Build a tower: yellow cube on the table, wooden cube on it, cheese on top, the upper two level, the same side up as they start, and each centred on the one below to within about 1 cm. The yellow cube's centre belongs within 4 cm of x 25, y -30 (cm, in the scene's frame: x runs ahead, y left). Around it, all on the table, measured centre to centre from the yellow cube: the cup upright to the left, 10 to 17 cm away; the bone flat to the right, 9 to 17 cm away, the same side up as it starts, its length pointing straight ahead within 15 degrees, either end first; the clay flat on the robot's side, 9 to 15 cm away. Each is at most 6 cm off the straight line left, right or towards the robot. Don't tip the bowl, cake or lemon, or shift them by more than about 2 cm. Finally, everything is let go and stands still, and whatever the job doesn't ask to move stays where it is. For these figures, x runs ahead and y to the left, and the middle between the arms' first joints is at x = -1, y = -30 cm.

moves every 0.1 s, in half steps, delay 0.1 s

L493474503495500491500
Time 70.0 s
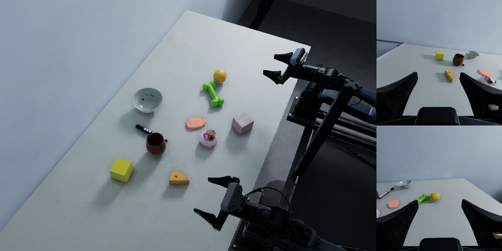C553 R584716494417519552553499585100 L514724355414528543542490590100

L487446506489500480500
L462412518483500469500
L442394530480500462500
L413406546477500455500
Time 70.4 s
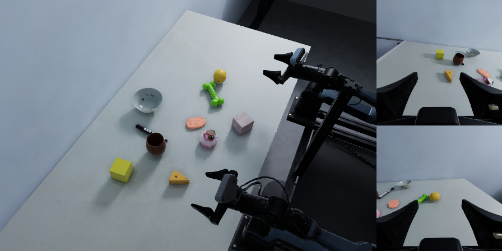C553 R584716494417519552553499585100 L511714356418541541541491591100

L393424556478500453500
L379456566477500455500
L372478569479500458500
L370508569479498460500
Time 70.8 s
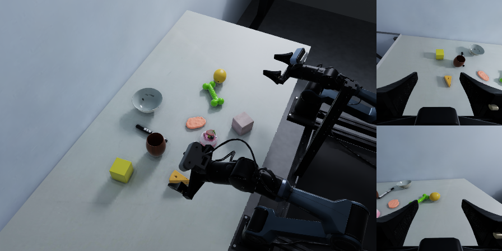C553 R584716494417519552553499585100 L494701366431564534540494592100

L370526569481498460500
L377552566482498462500
L381562562482500464500
L390580558484500467500
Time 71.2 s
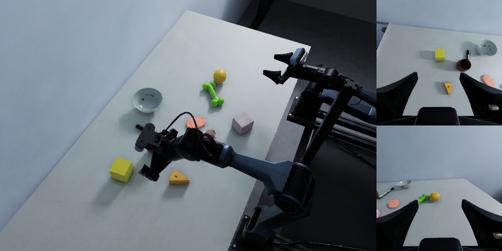C553 R584716494417519552553499585100 L472707377448582525538496592100

L397592555484500467500
L412602548485498469500
L424604541487498471500
L444592531490498478500
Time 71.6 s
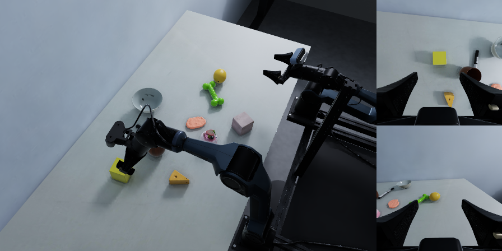C553 R584716494417519552553499585100 L455722386464592517537498593100

L455580525491500480500
L469562517493500484500
L476548512494500489500
L489528506497498493500
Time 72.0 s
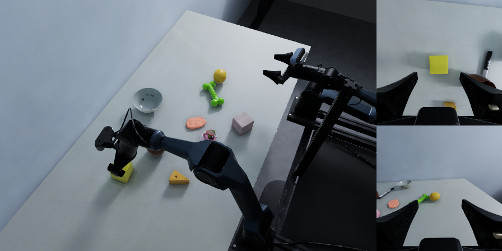C553 R584716494417519552553499585100 L448736390474596511537499593100

L495512503
hold
L498496500
hold
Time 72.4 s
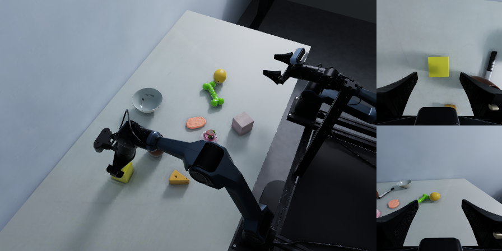C553 R584716494417519552553499585100 L447739391475596510537500593100

hold
hold
hold
hold
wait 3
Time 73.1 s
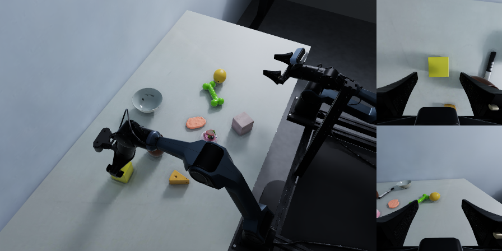C553 R584716494417519552553499585100 L447738391475596510537499593100

L493526503499496496500
L487548504497494493500
L489546504497494493500
L489544502
L489536504
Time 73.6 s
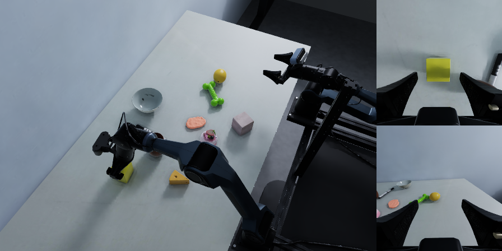C553 R584716494417519552553499585100 L446745391479597508534499594100

L487532504
L485528505
L487524504
L491520505
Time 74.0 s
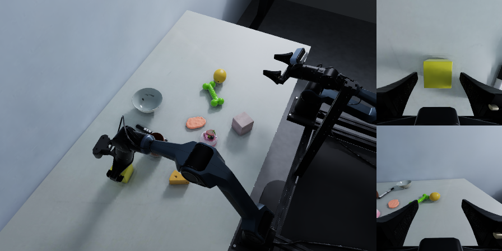C553 R584716494417519552553499585100 L445750392480598508534499594100

L491518503
L491518503
L491520503
L492520501
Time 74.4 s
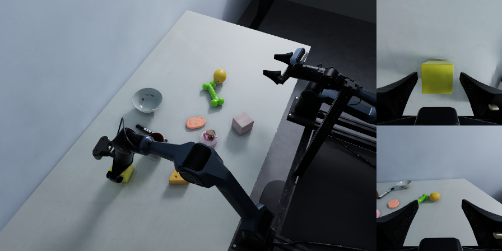C553 R584716494417519552553499585100 L444753392479598508534499594100

L494514501
L496506499
L496502499502500502460
L496502499502500502460
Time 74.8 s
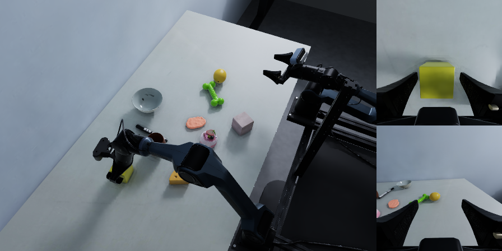C553 R584716494417519552553499585100 L444755393479598508534499594093

L496502499502500502460
L496502497502500502470
L498502498500500502479
L498502498500500502479
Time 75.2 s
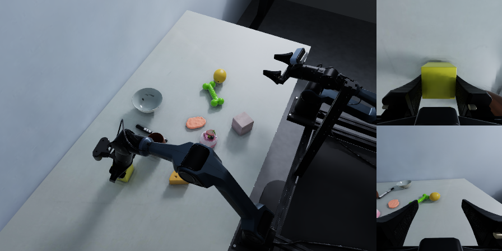C553 R584716494417519552553499585100 L443755393479597508534499594057

L498502498500500502479
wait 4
L502480498
L505458497
L533438487500498500490
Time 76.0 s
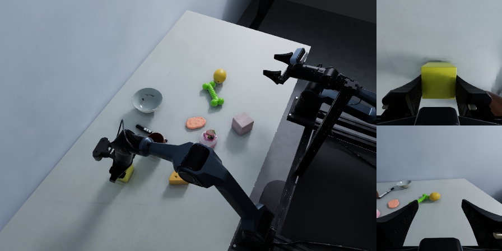C553 R584716494417519552553499585100 L443754393479597508534499594057

L558424480
L598430475500496500490
L627446472500496498490
L645464483500494500490
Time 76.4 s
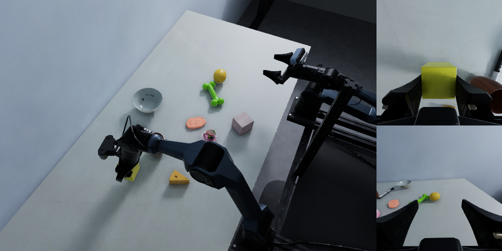C553 R584716494417519552553499585100 L453744388479598508531499595057

L646474491502494502490
L646482503502494502490
L647486510504494503490
L646488524504492503490
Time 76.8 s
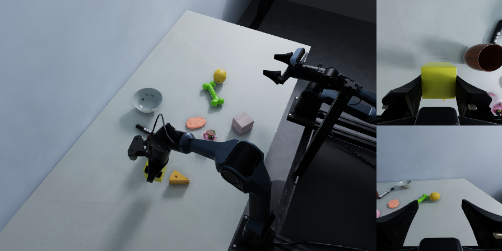C553 R584716494417519552553499585100 L478741386480598506528500596057

L646488534504492501490
L642488549502492500490
L640488557502492500490
L637490567500490500490
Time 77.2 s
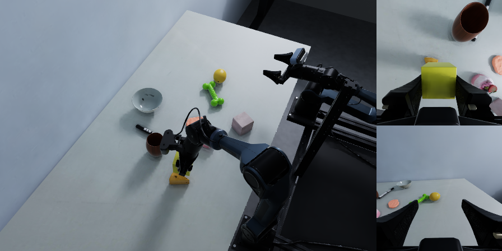C553 R584716494417519552553500585100 L502739393479597507524499597057

L634492572498490498490
L624492583498490498490
L614492593498490500490
L597496592498492500490
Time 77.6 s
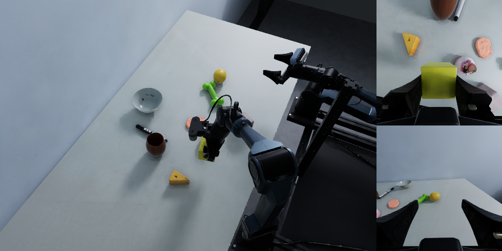C553 R584716494417519552553500585100 L524738406479597507520498598057

L586498586498492500490
L566502573498494500490
L552504560
L535510543
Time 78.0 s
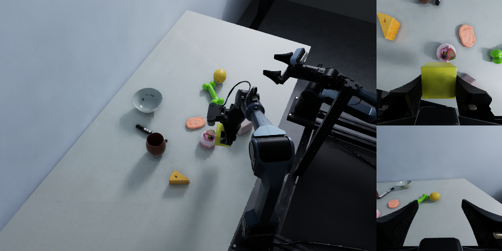C553 R584716494417519552553500585100 L537738421479598507517497599057

L527512533
L515508517
L507504507
hold
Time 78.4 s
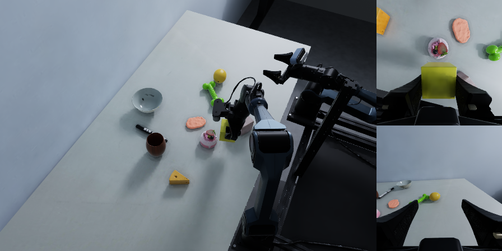C553 R584716494417519552553500585100 L541740426479598506516497599057

hold
hold
hold
hold
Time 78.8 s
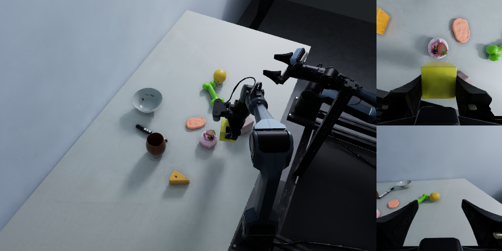C553 R584716494417519552553500585100 L541740426479598506516498599057

hold
hold
hold
hold
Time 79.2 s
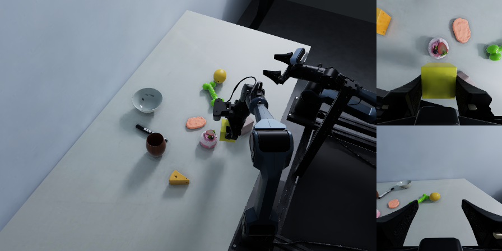C553 R584716494417519552553500585100 L541740426478597505516499599057

L500520500
L500542500
L500556500
L502560500
L502552500
L502544500
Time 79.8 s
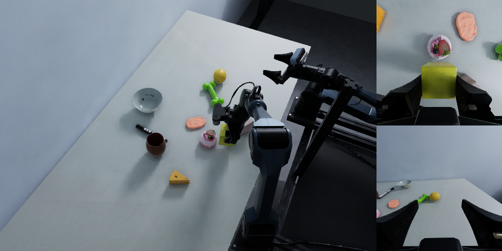C553 R584716494417519552553500585100 L541747426478597504516500599057

L500536500
L500530500
L500526500
L500524498
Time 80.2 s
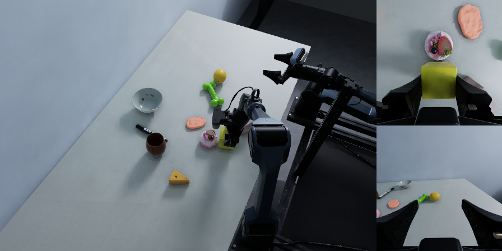C553 R584716494417519552553500585100 L541752426478597504516500599057

L500518498
L500512498
L500508498
L501506496
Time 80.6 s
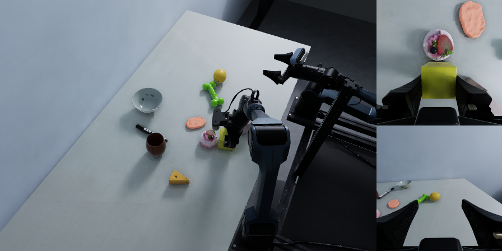C553 R584716494417519552553500585100 L541754426478597504516500599057

L501506496500498500536
L500506498500498500536
L501506496500500500528
L502506498500500500507
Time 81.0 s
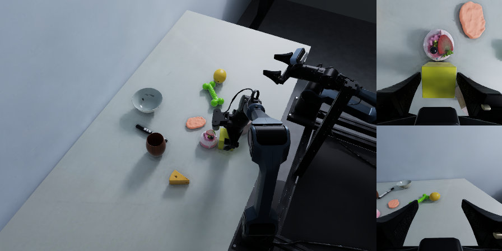C553 R584716494417519552553500585100 L541754426478597504515499599088

L502506498
L502506498
L500504498
L500504498
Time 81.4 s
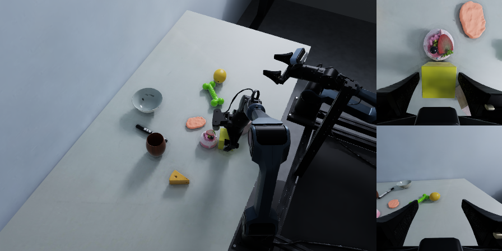C553 R584716494417519552553500585100 L541754426477597504515500599092

L500504498
L500504498
L500504498
L500504498
L500504498
L501504496
L501504496
L500504498
L501504496
L501504496
L500504498
L500504498
L500504498
L501504496
L500504498
L500504498
L500504498
L500504498
L500504498
L500504498
L500504498
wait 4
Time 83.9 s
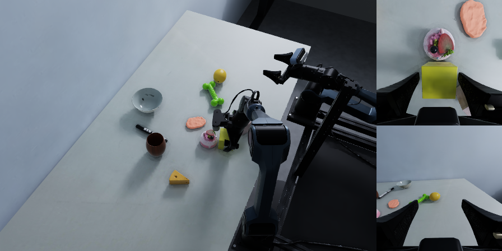C553 R584716494417519552553500585100 L541755426478597504515499599092

R485478493490494490500 L502478498
R472456487481486480500 L505456497
R442434482473480471500 L504430490
R421426478468476464500 L503410484
R395438475467476458500 L486410453502500502500
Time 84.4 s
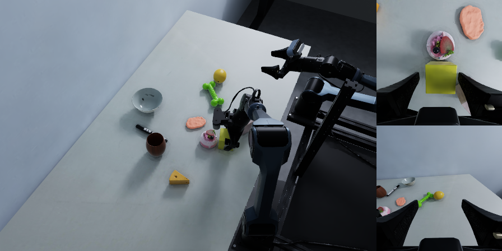C553 R578710493416534543547503588100 L541750425477597503515500599092

R379450473467478456500 L469420421501500504500
R369472473474480453500 L450436390501500508500
R363488470478480453500 L434448369498500510500
R361512457480482454500 L423456361500500512500
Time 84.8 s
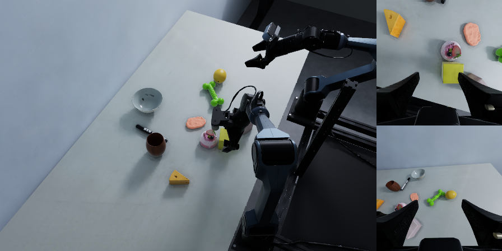C553 R558702489424560524537510592100 L537738413475597506515498599092

R363528447481482456500 L421460358500500514500
R373546439485484459495 L421462360501500516500
R379556436489486459495 L423462361501502516500
R390568430490486462500 L423462361501502516500
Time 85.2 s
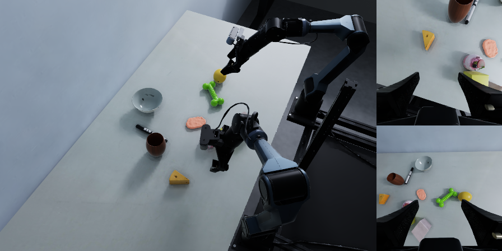C553 R535708481441580510530511595097 L524732390468595505514499599092

R397576427492488462500 L425464361501502516500
R410588423494490462500 L428464366500504514500
R419594419496490465500 L431466372500504514500
R435596420498492467500 L441468388502506513500
